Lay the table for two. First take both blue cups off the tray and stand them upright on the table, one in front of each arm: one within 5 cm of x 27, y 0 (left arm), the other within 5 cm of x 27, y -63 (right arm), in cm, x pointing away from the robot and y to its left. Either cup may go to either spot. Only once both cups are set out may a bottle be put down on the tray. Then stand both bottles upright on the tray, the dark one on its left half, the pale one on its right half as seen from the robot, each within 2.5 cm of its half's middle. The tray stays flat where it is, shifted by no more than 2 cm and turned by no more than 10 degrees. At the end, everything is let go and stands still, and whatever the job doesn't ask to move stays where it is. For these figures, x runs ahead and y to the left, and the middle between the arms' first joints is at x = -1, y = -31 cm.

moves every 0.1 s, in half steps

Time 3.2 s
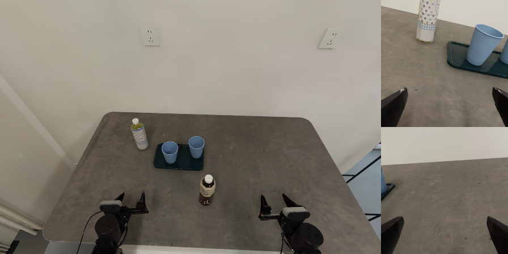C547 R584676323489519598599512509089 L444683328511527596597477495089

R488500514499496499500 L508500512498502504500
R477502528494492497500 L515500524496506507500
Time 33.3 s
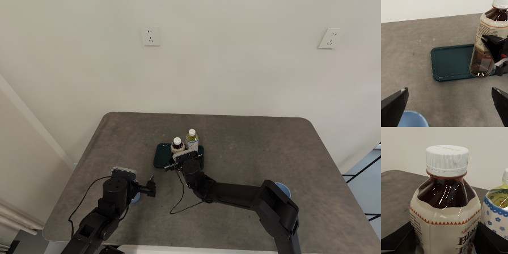C547 R486667374463516591593499538051 L457658335518546587598501479088

R456506558499516499490 L503494497
R474506536497510497490 L503494497
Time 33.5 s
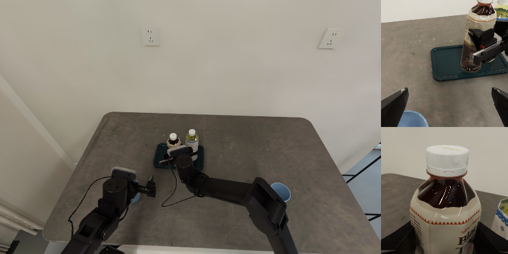C547 R483666378466515593594500535051 L457658335518546587598501479088

R475510537497510497490 L501494499
R466510549497514497490 L501494499
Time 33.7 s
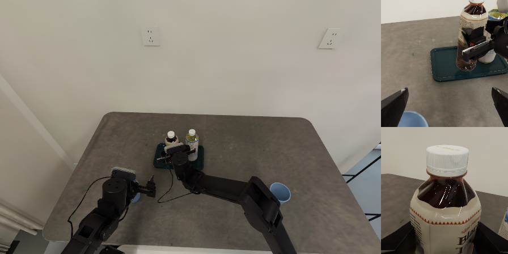C547 R479667383469516594595499532051 L457657335519546587598501479088

R460508554499514499490 L501496499
R468518547497514497490
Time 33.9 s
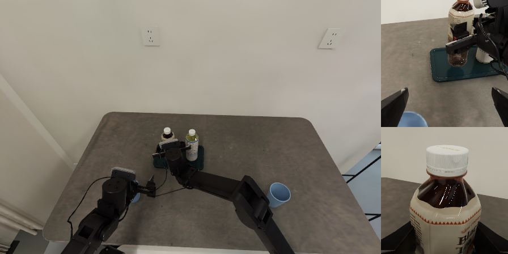C547 R475667388472515595596500528051 L457657335519545587598501478088

R475522540499512496490
R484524529497510494490
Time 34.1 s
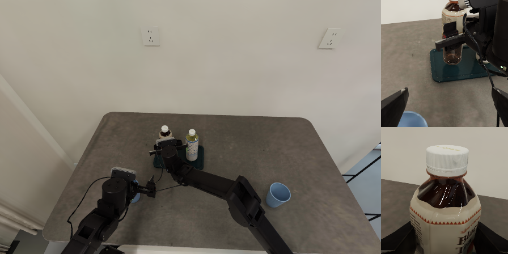C547 R472669392475515596597500526051 L457657335519545587598501478088

R490528518496508496490
R497528511497506497490
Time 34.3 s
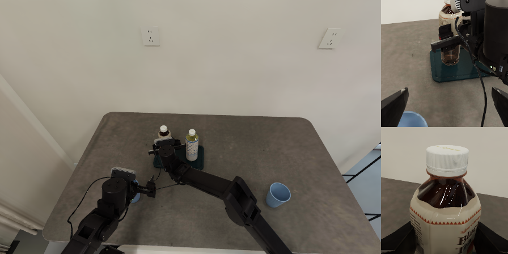C547 R471671393476516596597499524051 L457657335519545587598501478088

R498528510
R501520507
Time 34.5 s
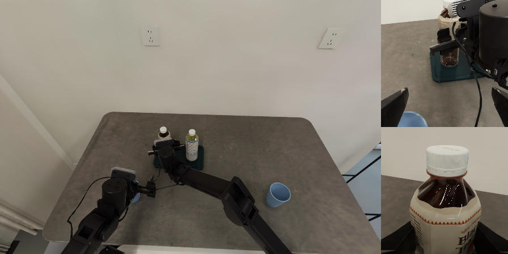C547 R470673394477517596597498524051 L457657335519545587598501478088

R503516506
R504512504
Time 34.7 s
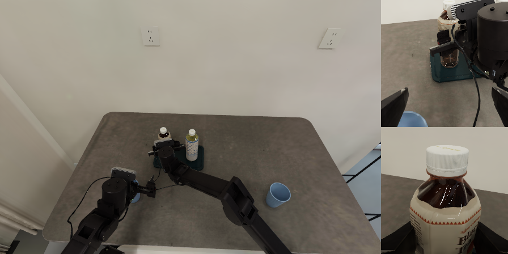C547 R470674394477517596597498524051 L457657335519545587598501478088

R503516503
R504516502
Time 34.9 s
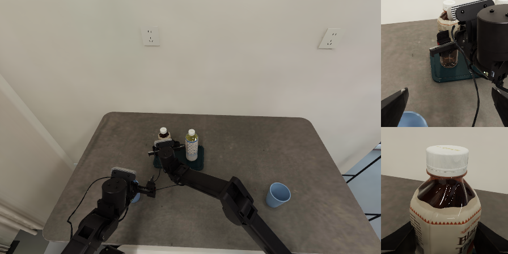C547 R470675394477516596597499524051 L457657335519545587598501478088

R504518502
R504522502
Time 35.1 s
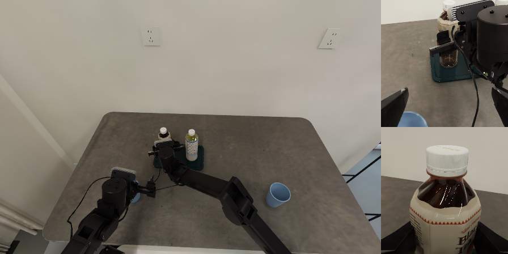C547 R470675394477516596597500524051 L457657335519545587598501478088

R504522502499504499539
R506522500497504497539
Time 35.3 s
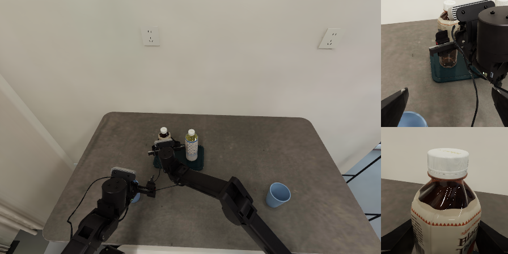C547 R470674395477514596597501523056 L457657335519545587598501478088

R504524499497502494532
R504548496490502487512
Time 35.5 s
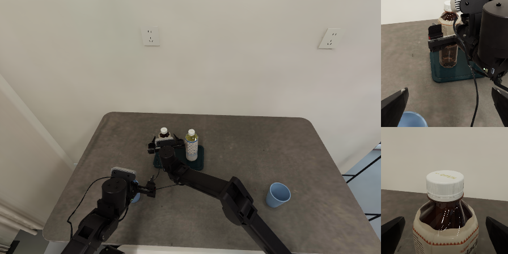C547 R470669395478509597597505522087 L457657335519545587598501478088

R503556494488500484500
R503558494486500483500
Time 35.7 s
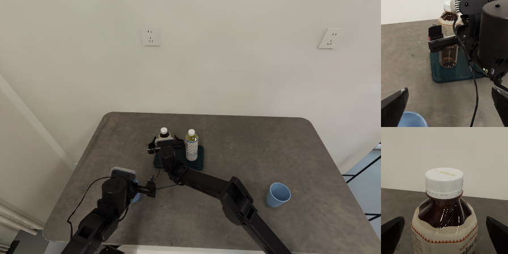C547 R470671395478511597598504522087 L457657335519545587598501478088

R502550496489500486500
R500534497493500490500
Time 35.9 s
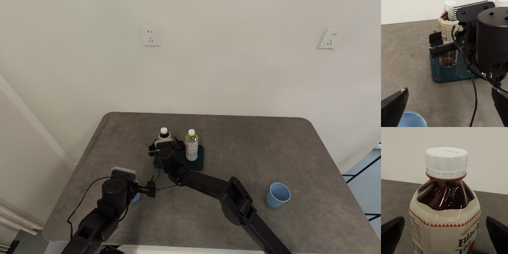C547 R470675395478515597598501522087 L457657335519545587598501478088

R501518499
R501506499
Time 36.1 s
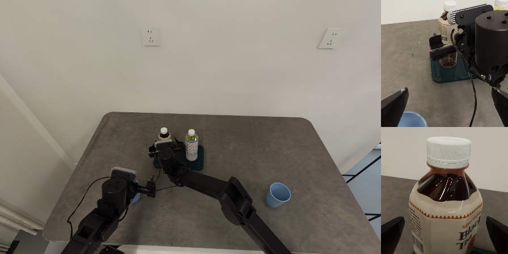C547 R470676395479516596598499522087 L457657335519545587598501478088

hold
hold
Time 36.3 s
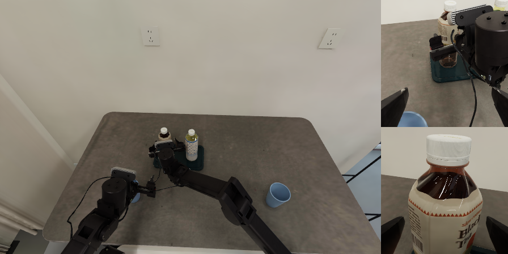C547 R470677395479516596598499522087 L457657335519545587598501478088

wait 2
R505492485
R507484469
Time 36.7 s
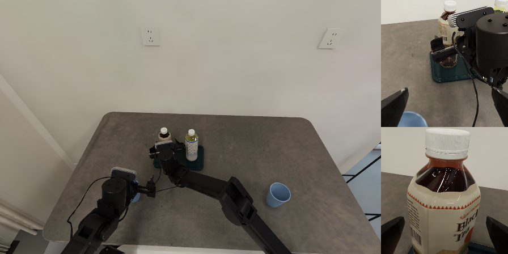C547 R471677393479518596598498522087 L457657335519545587598501478088

R512462458500492503500
R515444455498484504500
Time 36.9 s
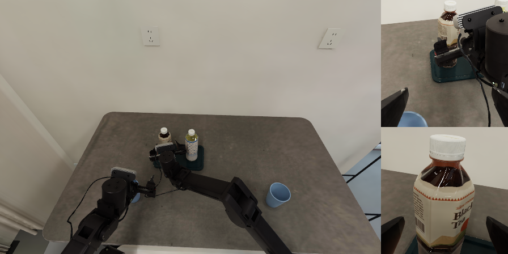C547 R473674388477519595597497524087 L457657335519545587598501478088

R522430468496474504500
R525428477494466503500
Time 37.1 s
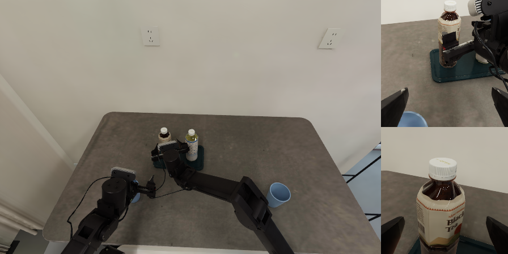C547 R475668385468520593595499532087 L457657335519545587598501478088

R526434481492464500500
R526440484492466497500
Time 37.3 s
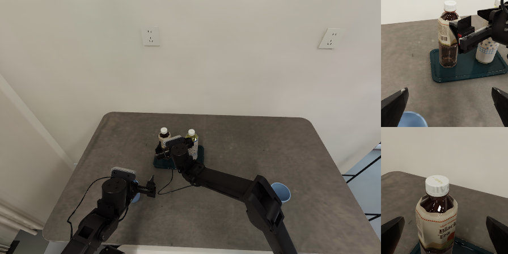C547 R477662384461521590592500540087 L457657335519545587598501478088

R525452477493474496500
R521462469493482496500
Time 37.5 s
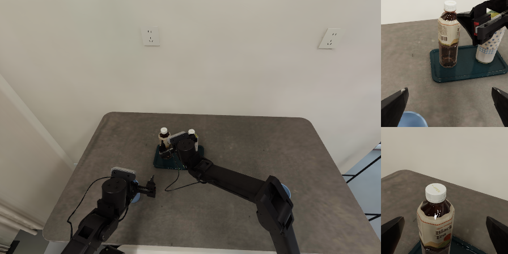C547 R480656382453524585587500549087 L457657335519545587598501478088

R521482467496498498500
R521496467500512500500
